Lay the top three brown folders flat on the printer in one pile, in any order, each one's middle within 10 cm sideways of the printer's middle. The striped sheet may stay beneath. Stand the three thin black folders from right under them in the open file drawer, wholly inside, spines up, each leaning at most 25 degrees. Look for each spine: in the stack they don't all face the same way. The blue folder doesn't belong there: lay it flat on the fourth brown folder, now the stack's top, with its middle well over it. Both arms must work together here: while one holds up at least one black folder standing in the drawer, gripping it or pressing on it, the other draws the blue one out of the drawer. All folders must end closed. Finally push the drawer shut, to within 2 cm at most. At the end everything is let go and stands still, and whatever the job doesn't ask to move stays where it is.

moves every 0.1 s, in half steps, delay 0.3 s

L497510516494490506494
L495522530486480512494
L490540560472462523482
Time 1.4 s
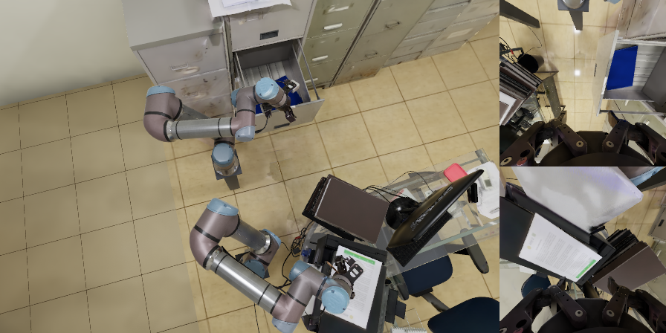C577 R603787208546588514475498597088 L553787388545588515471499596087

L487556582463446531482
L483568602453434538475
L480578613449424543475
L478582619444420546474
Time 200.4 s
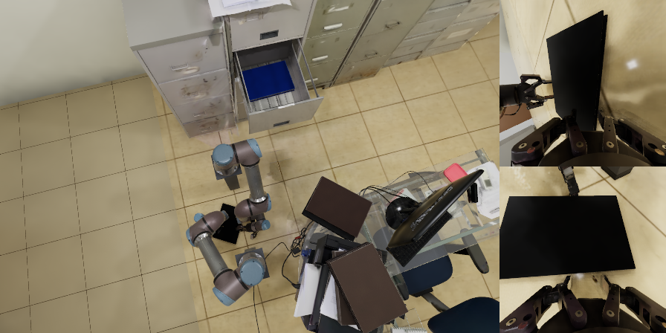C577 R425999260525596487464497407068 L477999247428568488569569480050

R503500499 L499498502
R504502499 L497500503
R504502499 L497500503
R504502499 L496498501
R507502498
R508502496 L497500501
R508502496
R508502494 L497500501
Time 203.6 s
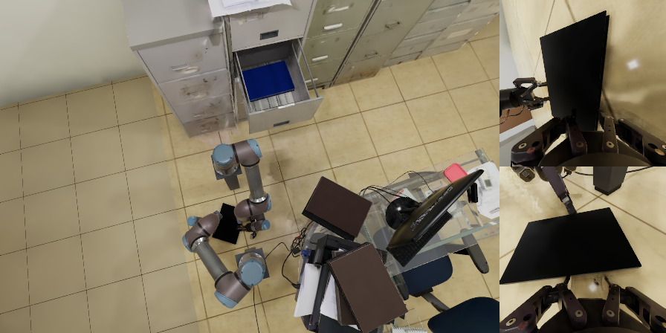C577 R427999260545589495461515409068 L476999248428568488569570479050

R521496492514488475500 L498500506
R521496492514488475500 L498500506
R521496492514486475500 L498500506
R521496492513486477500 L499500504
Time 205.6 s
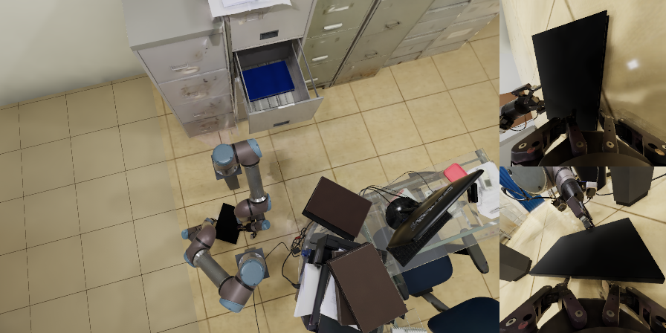C577 R431999260568568527489545411068 L476999248427568488569570479050

R511504493 L496500505
R511504493 L496500505
R511504493 L497502503
R511504493 L497502503
R511504493 L497500503
R511504493 L497500503
R511504493 L496502505
R511504493 L496502505
R508500494 L499500504
R506498495500500500500 L499500502
R505498497 L499500502500500500500
R503496499502500501500 L500500500
R501496498508498500500 L503500499
R500494500513496500500
R500492500517496499500
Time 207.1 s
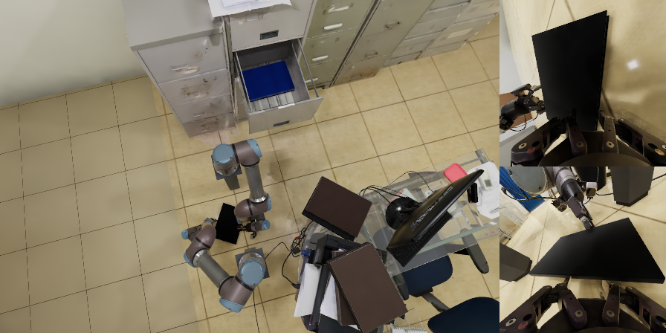C577 R431999260568568527489545412069 L476999248427568488569570479050

R499492502519496500500
R502490501524504503500
R506488500527512508500
R509486497534522513500
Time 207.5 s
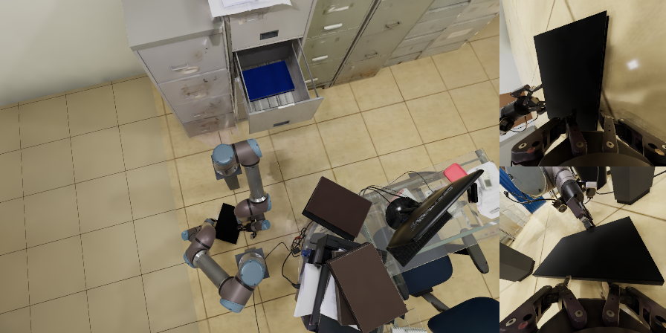C577 R431999260568567531490549414068 L476999248427568488569570479050

R512482495537528516500
R512482495540538521500
R515482492541546523500
R518484491540554527500
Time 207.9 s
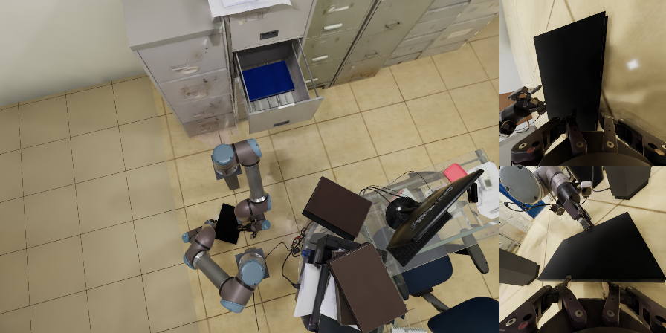C577 R432999260567565535485558420068 L477999248427568488569570479050

R521484488539560529500
R521486486539564529500
R522486482540568527500
R521486479540572525500
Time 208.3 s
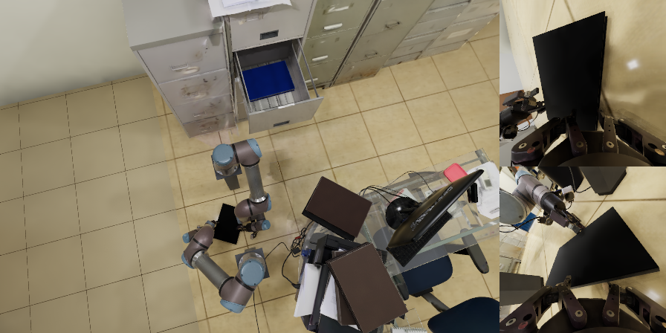C577 R434999259568565534466568435068 L477999248427568488569570479050

R522486477539574523500
R520486475540574521500
R518488474540572519500
R516488474541568515500
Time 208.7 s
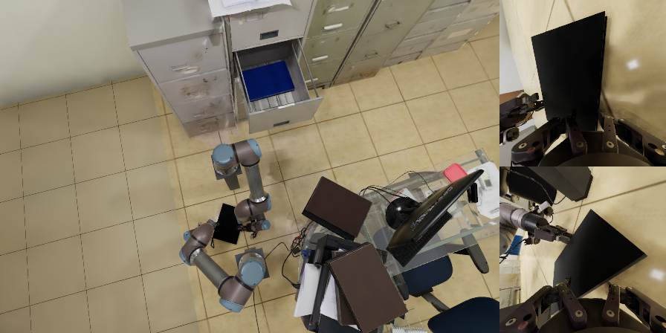C577 R437999257568568526443572460068 L477999248427568488569570479050

R514490475542566513500
R511492476539558510500
R508492480533550508500
R507494485524536505500
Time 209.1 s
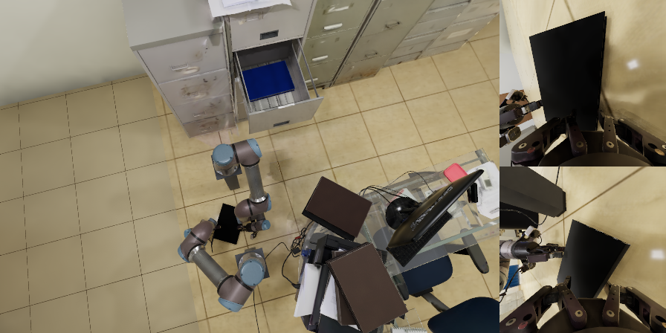C577 R439999254569570517430571491068 L477999248427568488569570479050

R505496491516522503500
R504498495508512502500
R501498496504506501500
hold
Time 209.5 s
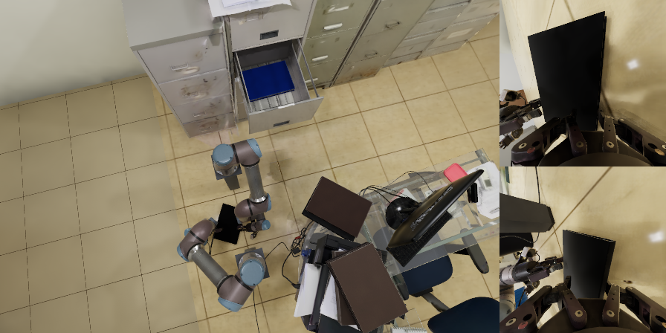C577 R440999251570571512428568517068 L477999248427568488569570479050

hold
hold
hold
hold
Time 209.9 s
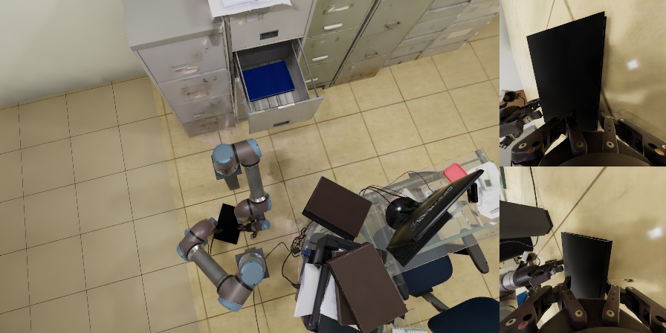C577 R440999250570571512429567521069 L477999248427568488569570479050

R502494501499500497500
R504488501497500495500 L502500501
R506480500497500491500
R508472500497500489500 L503500499
R509466499496500484492
R509462499495500484492 L505500497
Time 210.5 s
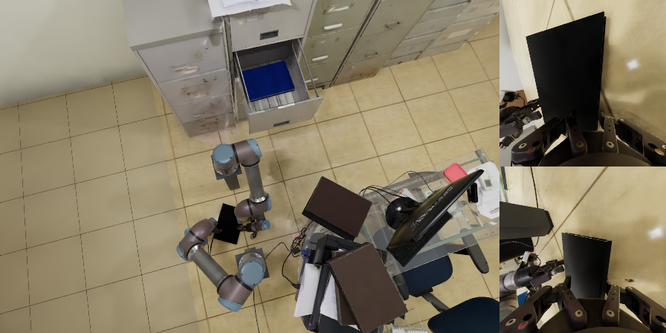C577 R440999250570570511429567521068 L477999248427568488569570479050

R509460499495500482486 L505500497
R509460499495500482486 L505500497
R511462497495500482488 L503500497
R509464499495500484489 L503500497
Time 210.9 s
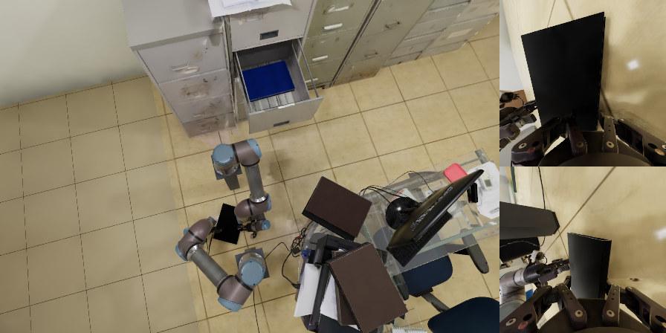C577 R441999250574567510433571520065 L477999248427568488568570479050

R509470499496498486488 L503500497
R506472500496498486488 L503500497
R506478500497498489486
R504480501497500491487
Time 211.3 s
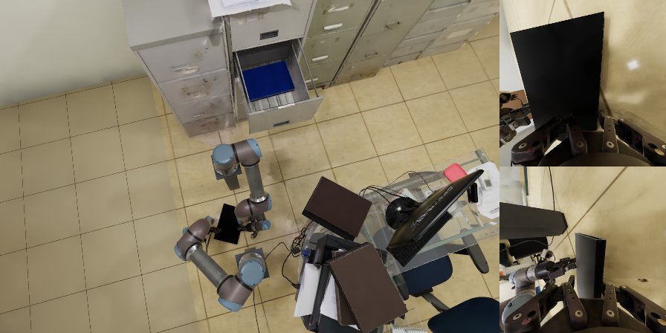C577 R443999250579561508439577518052 L477999248427568488568570479050

R502486501498500493486
R501488503498500493487 L500502500
R501492503499500496488
R501494503499500496488 L500502500
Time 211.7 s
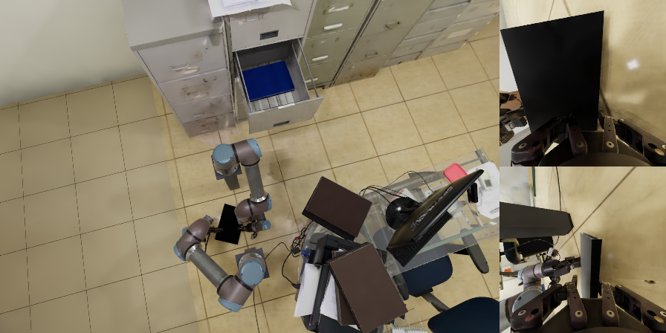C577 R444999249582557507443580517039 L478999247427568488569570479050

R499496502501500496491 L501502503
R497498503501498498491
R497498501501498498476 L501502503
R497500501500498500476 L501502503
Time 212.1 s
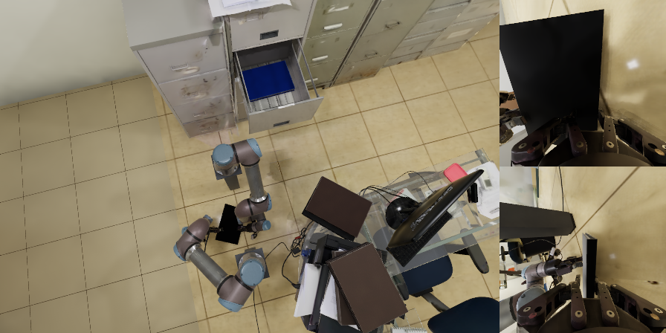C577 R444999249583555507444581517027 L478999247427568488569570479050

R500500500500500500479 L501502503
R500502500500500500480 L501502504
R502502501500500500483 L501502504
R502502501500500500483 L501502504
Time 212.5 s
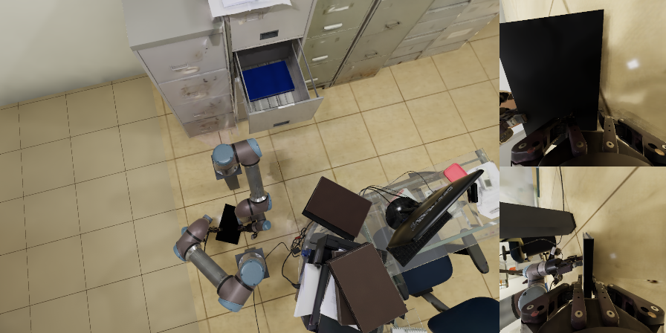C577 R444999250583555507445582517019 L478999247427568488568570479050

R502502501500500500483 L501502504
L501502504
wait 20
L515488498
L531472493
R512484495503500511490 L552448493497502495500
R523470493506502523490 L571424488492504491500
R534452492510504536490 L579404501484510485500
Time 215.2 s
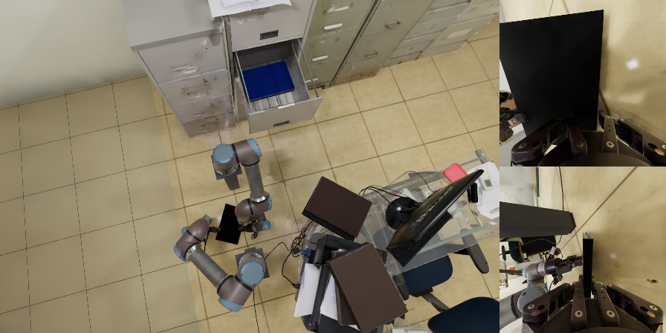C577 R444999250583555507445582517017 L479999247427568488568570479050

R542436494512508548490 L583390515477516478500
R550426494518514558490 L582378527473522473500
R555418498522520563490 L579370535470524470500
R547422502525528560490 L571364543466530467500
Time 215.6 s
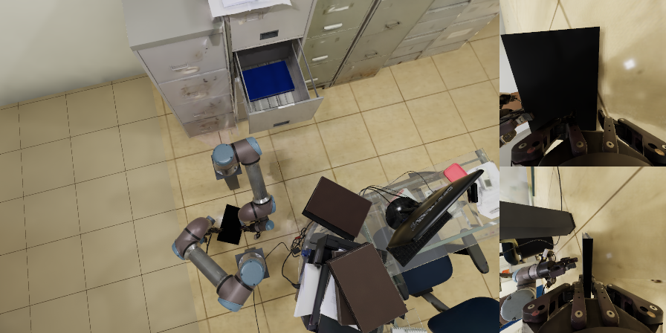C577 R447999248579561508439577518018 L486999247429570488570567476050

R537428507525532556490 L563360547463534465500
R524438510523536547490 L547358552459540464500
R517446512522538543490 L535354557456546466500
R509456511522540538490 L519354560454550465500
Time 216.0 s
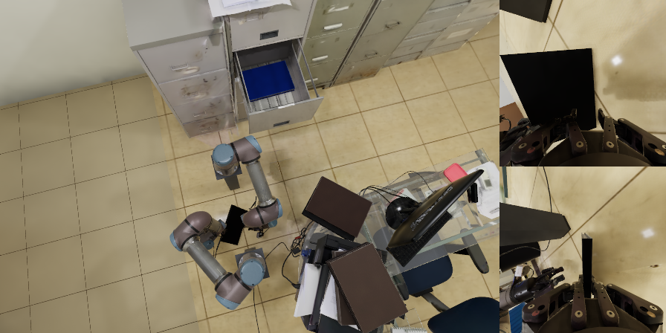C577 R454999247563577508424558529018 L495999252437576486574555462050

R507462511521542534490 L510354564452554464500
R503468509522542532490 L500366563452554466500
R500474506522542530490 L493378563452556466500
R497478503525542529490 L485416554454550471500
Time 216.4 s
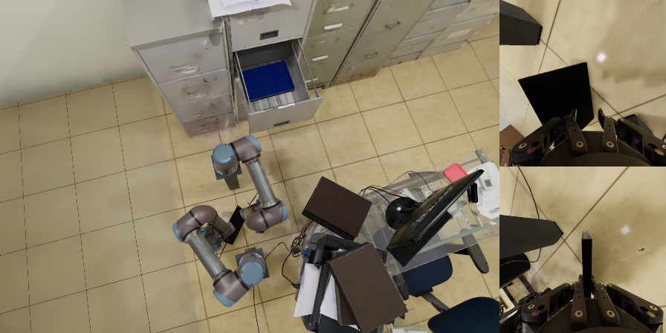C577 R457999248549587506421541546018 L499999259445582483572535440050

R496482499525542529490 L479450548457546476500
R495488494525544527490 L482474532469534484500
R495490490524544524490 L487488521480522490500
R491494489525544522490 L490496514489512495500
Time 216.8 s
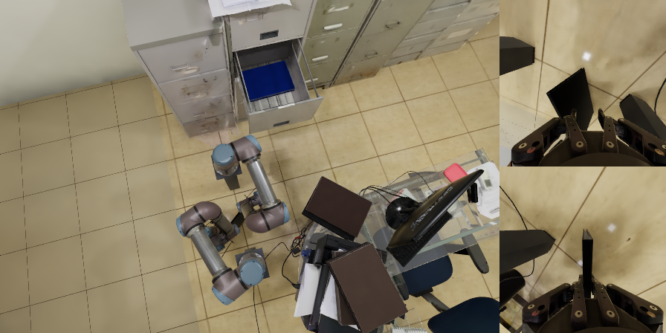C577 R458999249538592507426526563018 L499999267452585478559512420050

R488498486525544522490 L494498506495506496500
R487504488522538517490 L497498503
R488510490519532514490
R492508493512522510490
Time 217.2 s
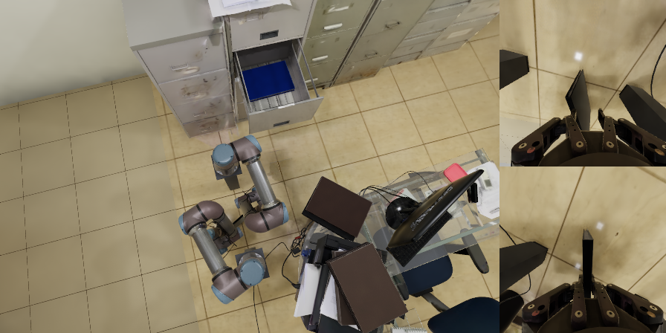C577 R457999247530595510437512577018 L497999270454585474550501414050

R493506496508514507490
R494504500505508504490
R496502501
R496502501
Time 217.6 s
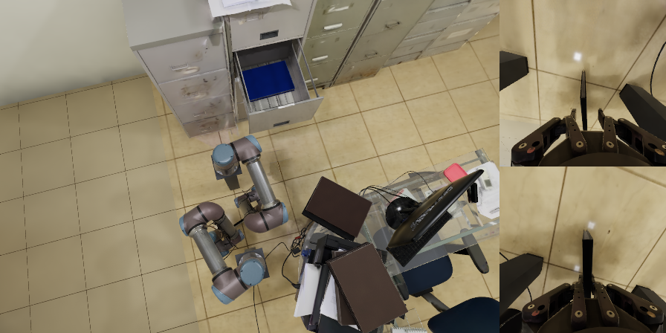C577 R456999246526595514448502586018 L497999270454585474549500413050

R497500501
hold
hold
hold
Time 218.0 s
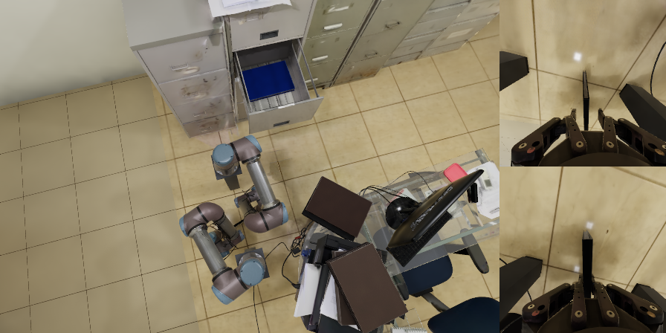C577 R456999246526596514451500587018 L497999270454585474549500413050

L494514494499500502500
L484530491499500504500
L473546487496500505500
L464558487496500505500
L462562486496500505500
L463562484
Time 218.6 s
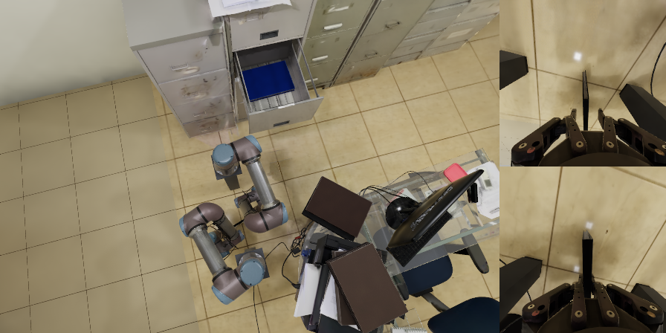C577 R456999246526596515451500587018 L496999269454585474550500413050

L465558485497500503488
L467554486499500502488
L469550486499500502481
L471548487500500500481
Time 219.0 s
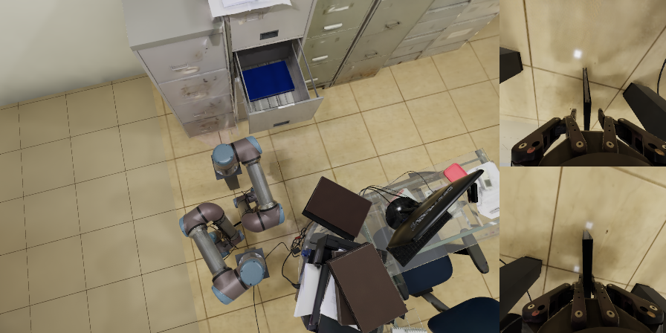C577 R456999246526596515451500587018 L492999268452583473550500413050

L478536489500500500492
L485524493500500500494
R500500500500500500523 L492514498
R500500500500500500523 L496508499
